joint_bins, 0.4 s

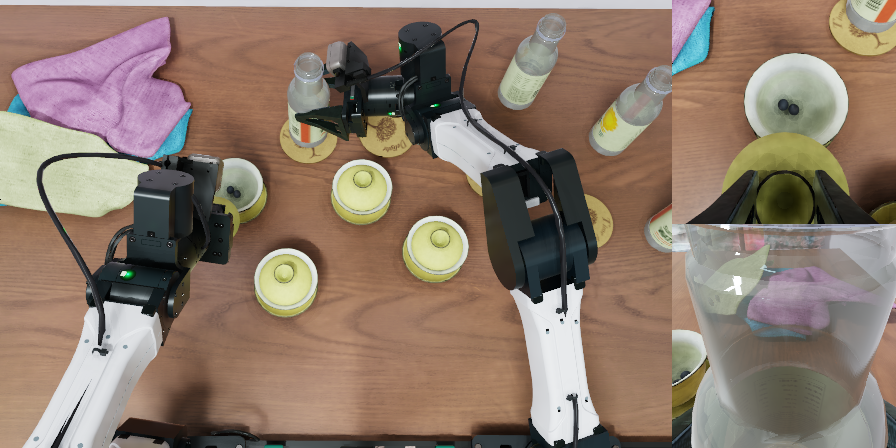R joints 19 142 100 16 -65 -23, 505 74 119, 8 98 -19, 100 -8 0, 61. L joints -9 68 39 -20 1 0, 321 204 135, 66 -10 -75, -16 -99 0, 27. Camera 23 45 913, 34 -2 -94, 0 -100 2

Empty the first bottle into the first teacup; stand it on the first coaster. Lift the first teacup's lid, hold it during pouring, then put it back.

128 131 126 132 128 129 137 128 128 128 128 128 128 43
